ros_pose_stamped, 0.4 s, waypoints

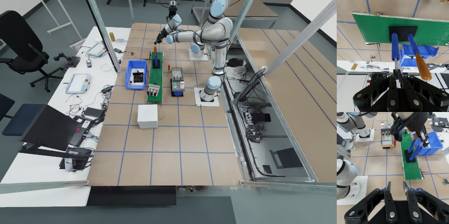R 395 -345 352, 2 47 -88, 100 -3 0, 40. L 567 -104 304, 70 6 -71, -8 100 0, 10. Camera 461 1142 1032, -4 -49 -87, -100 0 5
right_pose: {position: {x: 0.3951, y: -0.3449, z: 0.3521}, orientation: {x: -0.697, y: -0.676, z: -0.172, w: 0.167}}
right_gripper: {position: 0.0401}
left_pose: {position: {x: 0.5674, y: -0.1041, z: 0.3037}, orientation: {x: -0.037, y: 0.924, z: 0.016, w: 0.380}}
left_gripper: {position: 0.0105}

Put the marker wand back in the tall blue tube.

right_pose: {position: {x: 0.3950, y: -0.3448, z: 0.3521}, orientation: {x: -0.697, y: -0.676, z: -0.172, w: 0.166}}
right_gripper: {position: 0.0399}
left_pose: {position: {x: 0.5673, y: -0.1041, z: 0.2956}, orientation: {x: -0.037, y: 0.925, z: 0.017, w: 0.378}}
left_gripper: {position: 0.0000}
